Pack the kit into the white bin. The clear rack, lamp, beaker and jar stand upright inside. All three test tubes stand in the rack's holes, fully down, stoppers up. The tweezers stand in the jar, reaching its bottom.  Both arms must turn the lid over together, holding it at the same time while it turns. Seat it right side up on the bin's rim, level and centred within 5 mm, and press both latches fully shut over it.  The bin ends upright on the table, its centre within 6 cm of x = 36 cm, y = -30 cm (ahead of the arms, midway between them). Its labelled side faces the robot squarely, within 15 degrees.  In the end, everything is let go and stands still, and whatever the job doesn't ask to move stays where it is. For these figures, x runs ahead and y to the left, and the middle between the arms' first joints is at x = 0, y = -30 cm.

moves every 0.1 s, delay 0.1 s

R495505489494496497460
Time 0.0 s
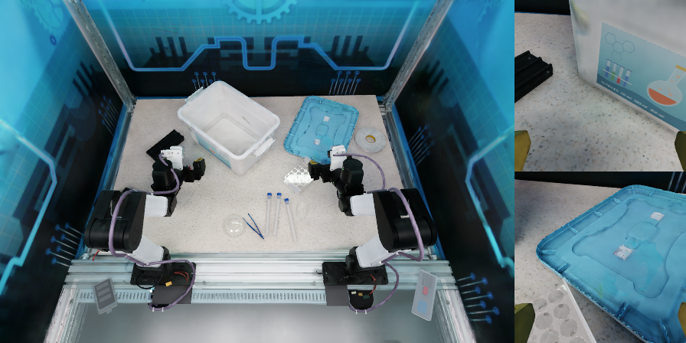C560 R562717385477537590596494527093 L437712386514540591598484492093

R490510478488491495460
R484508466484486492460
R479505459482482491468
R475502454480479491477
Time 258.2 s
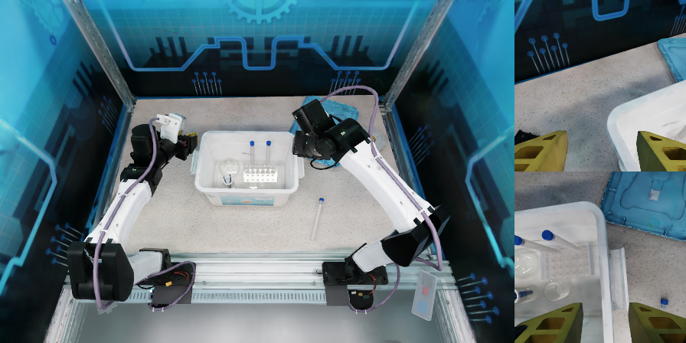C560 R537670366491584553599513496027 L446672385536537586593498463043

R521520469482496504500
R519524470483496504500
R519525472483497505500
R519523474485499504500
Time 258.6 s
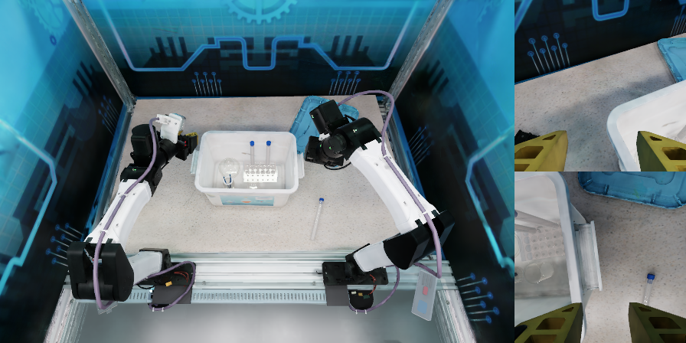C560 R545677361490592538599514491027 L446672385536537586593498463043

R518524475484500503500
R515527475483500503500
R515525476484500503500
R513531477482501503500
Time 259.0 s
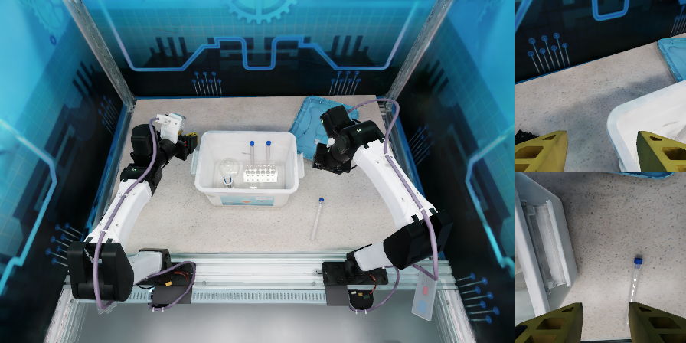C560 R552686359490596526598514485027 L446672385536537586593498463043

R510536478480502502500
R507533479481501502500
R505535481480502501500
R504535482480502501500
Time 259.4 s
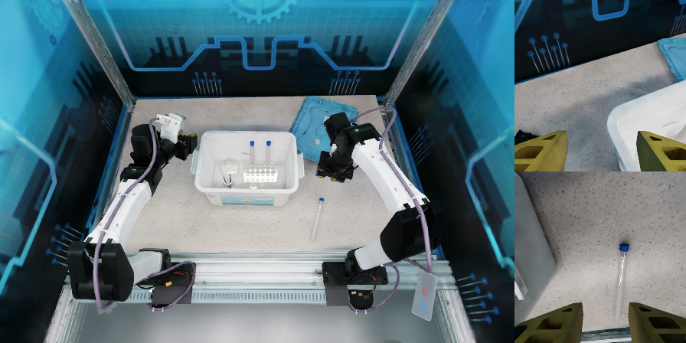C560 R556697356492599511597510479027 L446672385536537586593498463043

R503531483483502501500
R502530483484502501500
R501526486486502501500
R500523488488502502500
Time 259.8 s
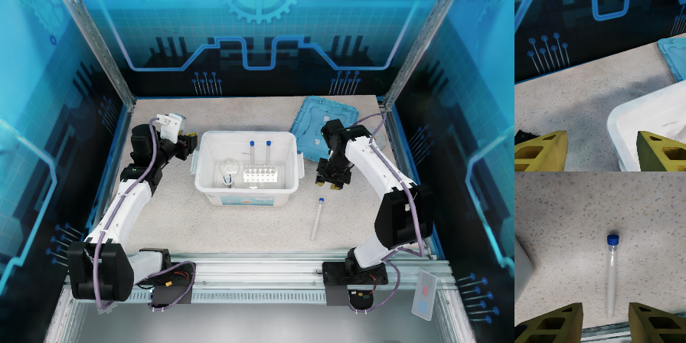C560 R557707354495600496597504476027 L446672385536537586593498463043

R499522489489502502500
R498518489491501503500
R497516491492501503500
R498516491493501503500
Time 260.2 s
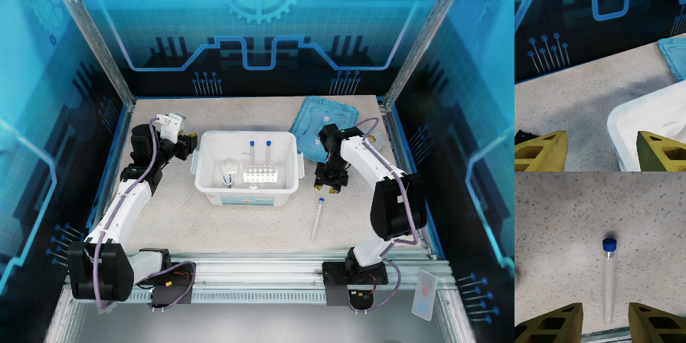C560 R557714354496599489597501475027 L446672385536537586593498463043

R498515490494501503500
R498512490494501503500
R499509488494501503500
R500507486493501503500
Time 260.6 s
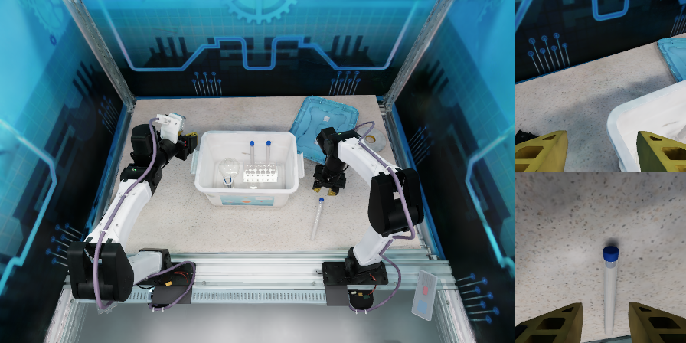C560 R557719355496599487597501475027 L446672385536537586593498463043

R501507482491501502500
R501507481491501502500
R500506482491501502500
R500503483492501502500
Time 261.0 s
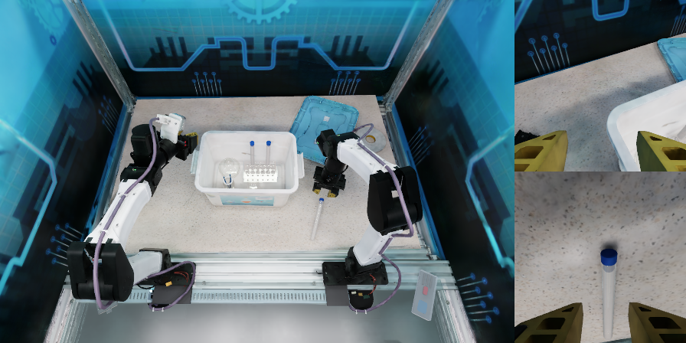C560 R558721354496599485597500475027 L446672385536537586593498463043

R499501486493501502500
R499500486493501502500
R499500486493501502500
R499499486494501502500
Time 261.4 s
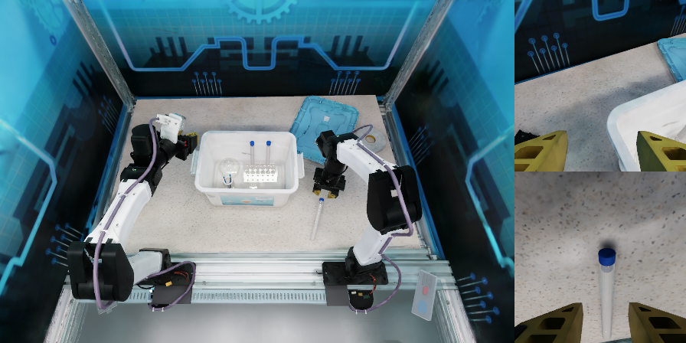C560 R558722353496599484597500475027 L446672385536537586593498463043

R500499486494501502500
R501498487495501501500
R501498490496500501500
R500497494
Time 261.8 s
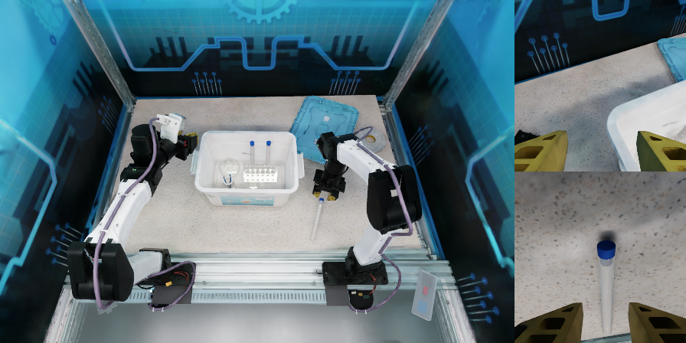C560 R557722351494598481596500474027 L446672385536537586593498463043

R500497497
R501498499
hold
R500499501
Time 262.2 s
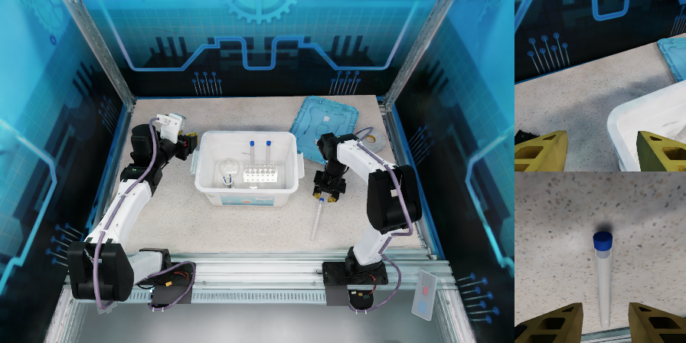C560 R558722350494597478596500474027 L446672385536537586593498463043

hold
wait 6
R497506503499499503500
R494514504496497506500
R494523504492497507500
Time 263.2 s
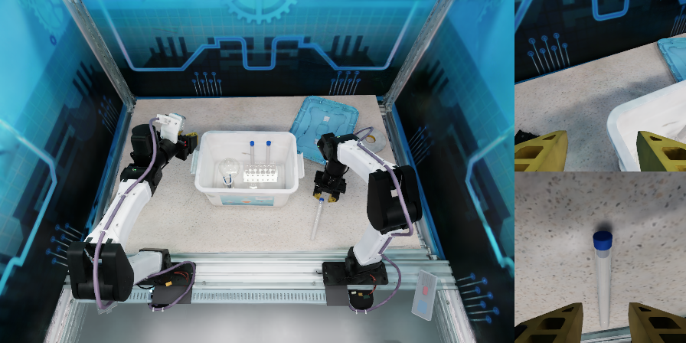C560 R557722350493597478597501475027 L446672385536537586593498463043

R496532504489498506500
R498533505489500505500
R498528507492501504500
R499521508495501502500
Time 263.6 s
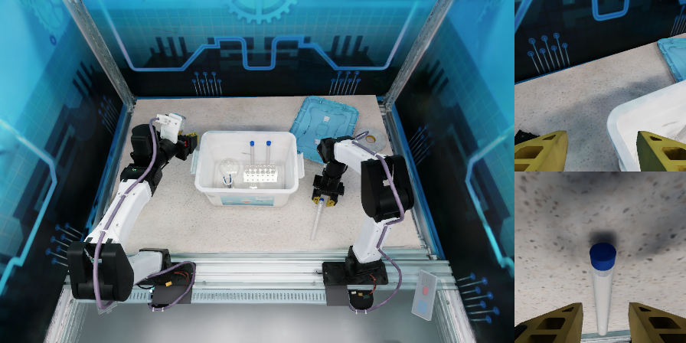C560 R558730349490593466597502476027 L446672385536537586593498463043

R499517509496501501500
R499512509
R499509510
R498506510
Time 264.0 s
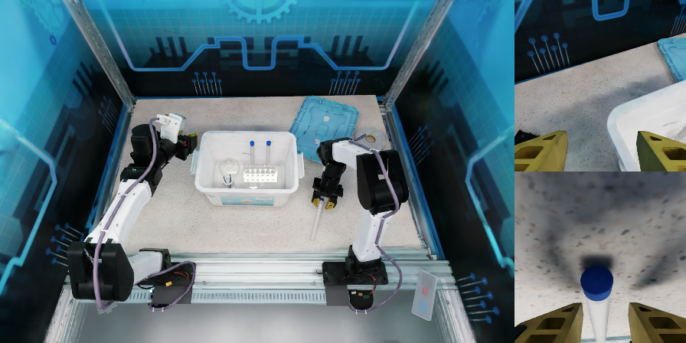C560 R558734348490592461597501476027 L446672385536537586593498463043

R498506510
R498506510
R498506510
R498505508500502501495
R499503505500501500495
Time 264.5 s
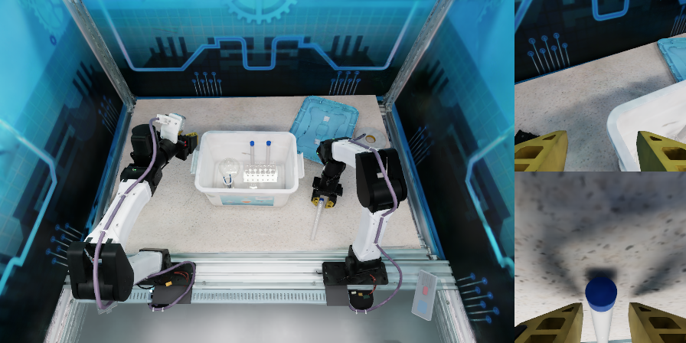C560 R558735350489592461597501475026 L446672385536537586593498463043

R499501502500501500490
R500500501500501500490
R500500499499501500491
R500500499499501500493
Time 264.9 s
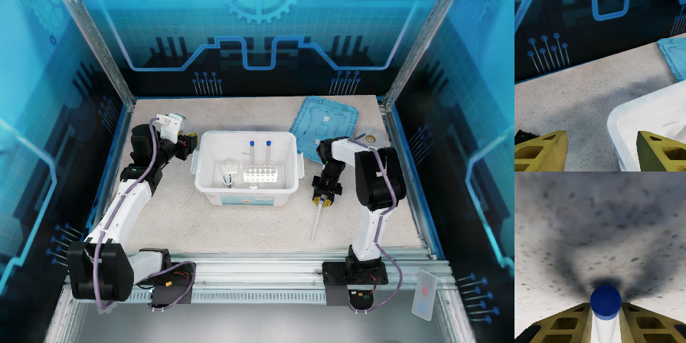C560 R558735351488592462597502475015 L446672385536537586593498463043

R500500499499500499495
R500500499500500499495
R501495496498500499505
R502489492496500499500
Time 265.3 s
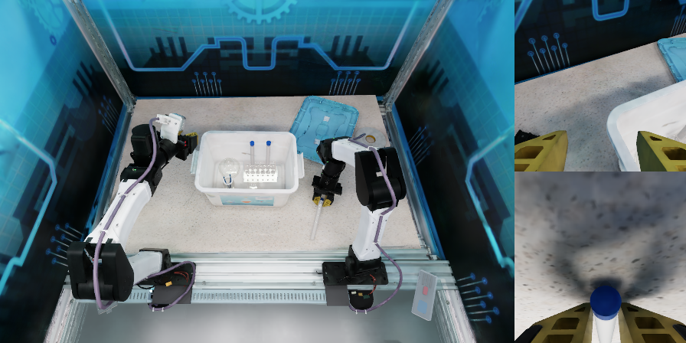C560 R557735351488592462597502475014 L446672385536537586593498463043

R502480491496500499500
R502472489495500499500
R502469491497500499500
R501467493
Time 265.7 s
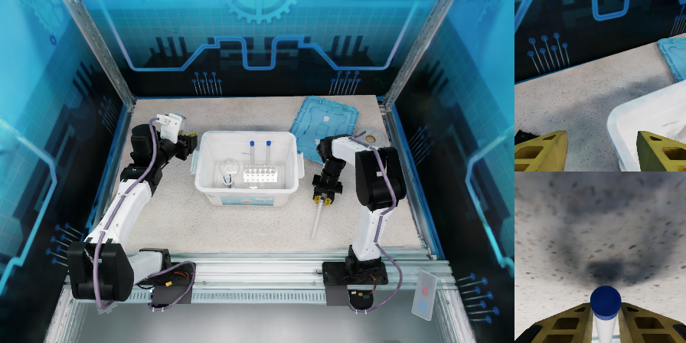C560 R558733351488591460597501474014 L446672385536537586593498463043

R501470497501500500500
R500474499503500500500
R501481497
R501484495
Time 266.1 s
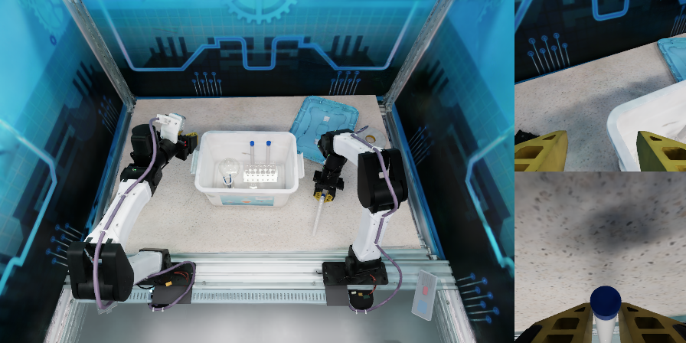C560 R557728352488591461597502475014 L446672385536537586593498463043

R501486495
R501487495
R501487495
R501487496
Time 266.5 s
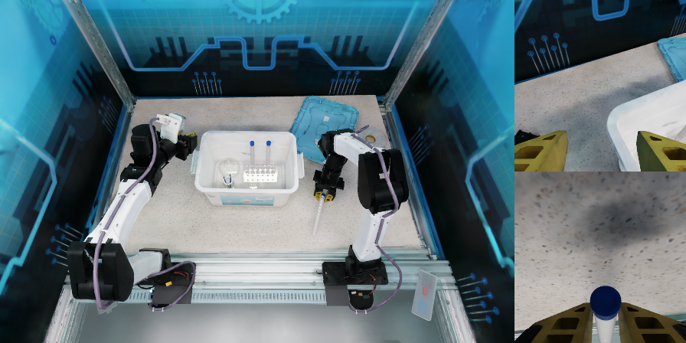C560 R557727352488591461597502475014 L446672385536537586593498463043

R501489496
R501493497
R500498498
hold
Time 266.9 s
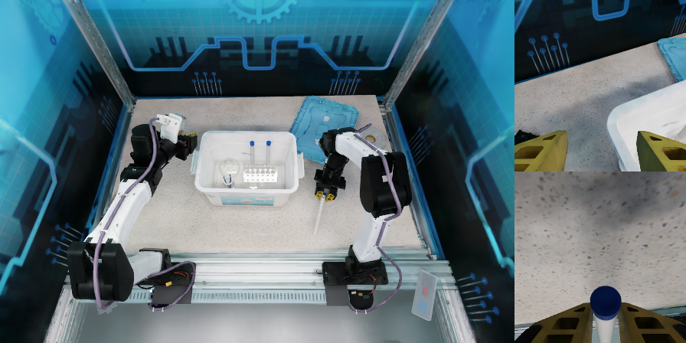C560 R558724351488592462597502475014 L446672385536537586593498463043

hold
hold
R501479497501499500500
R501457493502497500500
R498444499511496501500
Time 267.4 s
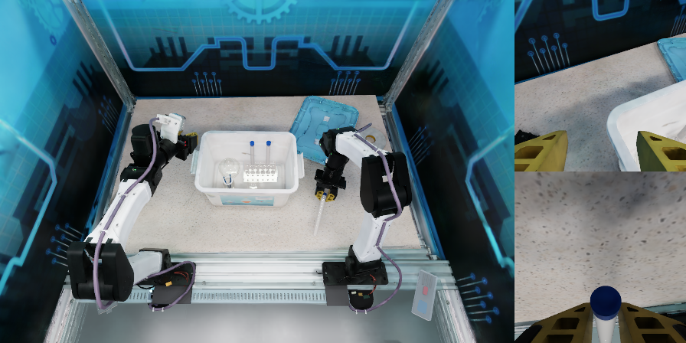C560 R558721351488592462597502474014 L446672385536537586593498463043

R496442505517494502500
R494448506521493502500
R493453508522492501500
R492454509523491501500
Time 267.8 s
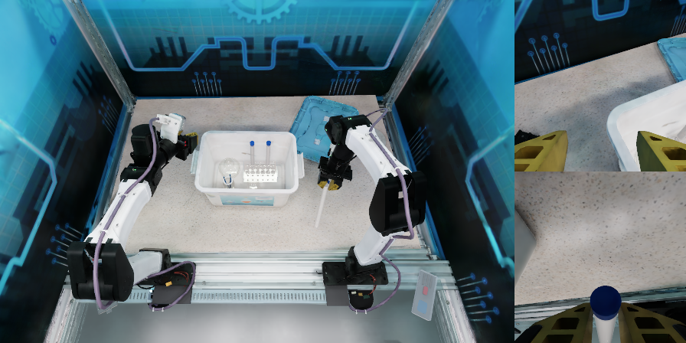C560 R556702352485597481597511478014 L446672385536537586593498463043

R492453512524491501500
R492451515525491500500
R492451517526491500500
R490448520527491500500
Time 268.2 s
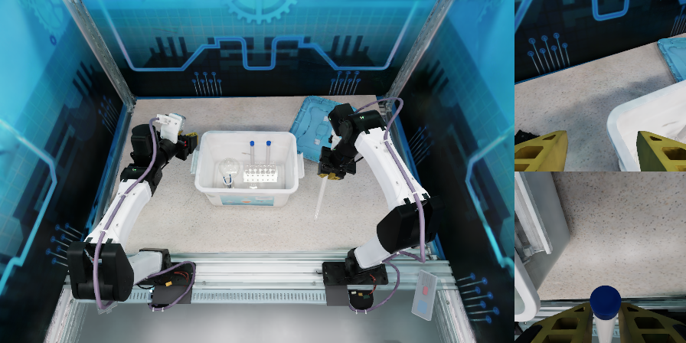C560 R553685353482598503597519487014 L446672385536537586593498463043

R488446522528492500500
R484445526530492500500
R480445528530492500500
R476448534531493501500
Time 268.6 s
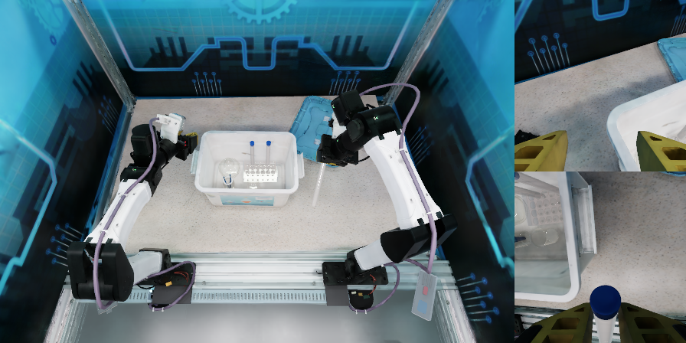C560 R548668356478594526597523499014 L446672385536537586593498463043

R474450539532494501500
R468454545533494502500
R462454550535494503500
R457459551535494504500
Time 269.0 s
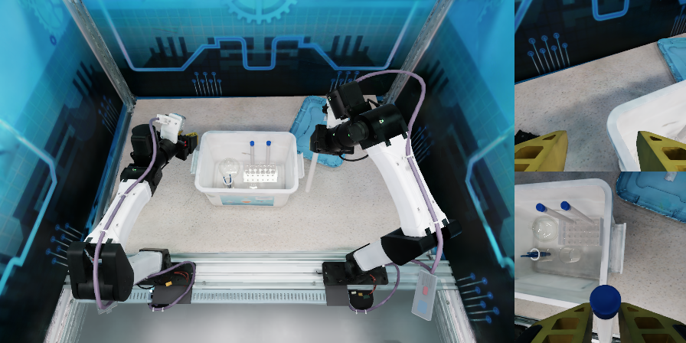C560 R541656359473586544596523513014 L446672385536537586593498463043

R455463552535495504500
R462469548530496504500
R460475547530496504500
R457480547530496503500
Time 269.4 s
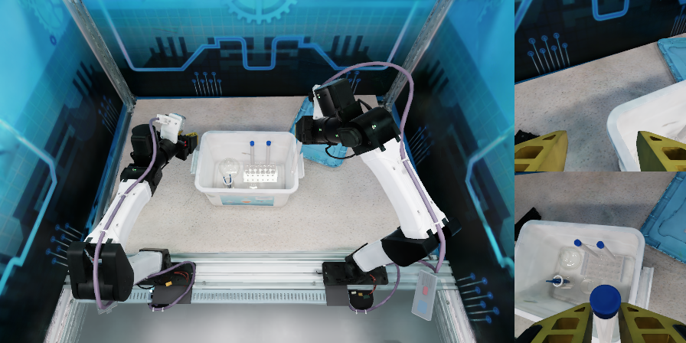C560 R531648366467572560594523525014 L446672385536537586593498463043

R459484542527496503500
R457481541531495504500
R455481543534495504500
R451488541537494504500
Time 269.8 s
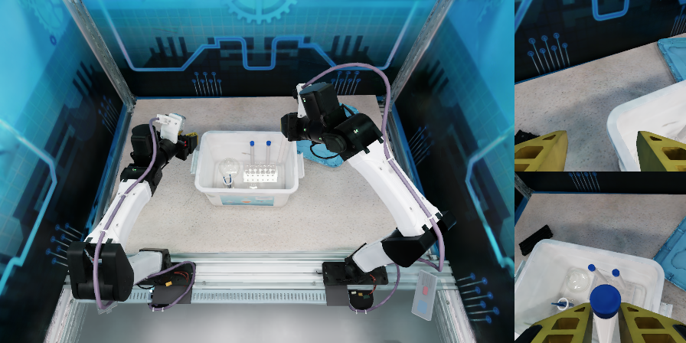C560 R521650372462562569592518534014 L446672385536537586593498463043

R450487538540494505500
R456491532539494506500
R461491526538494507500
R471482521533496508500
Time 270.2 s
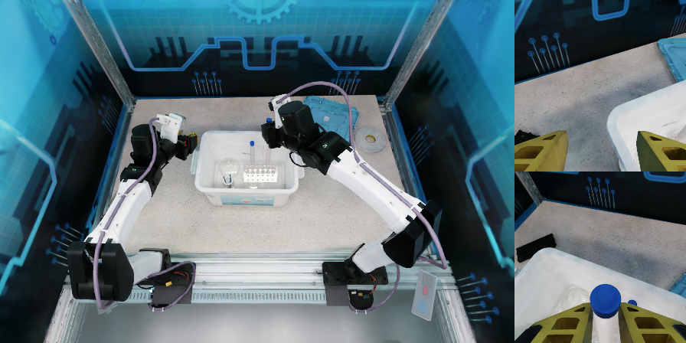C560 R508661378456549575588507547014 L446672385536537586593498463043

R478484517528498508500
R483489514523499507500
R485505511518499505500
R488502509515500504500
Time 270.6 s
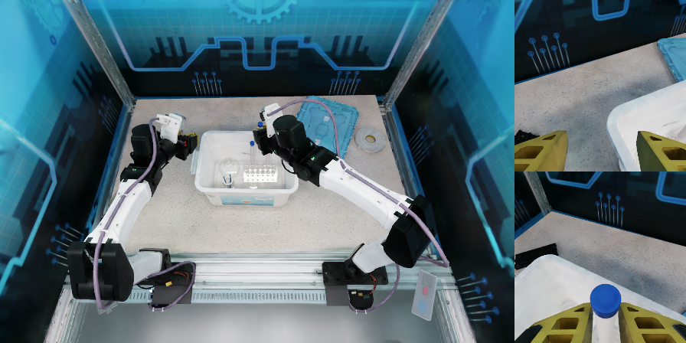C560 R503668380452538579586500552014 L446672385536537586593498463043

R490506508511500503500
R492513507507501502500
R493518506505501501500
R493521506505501500500
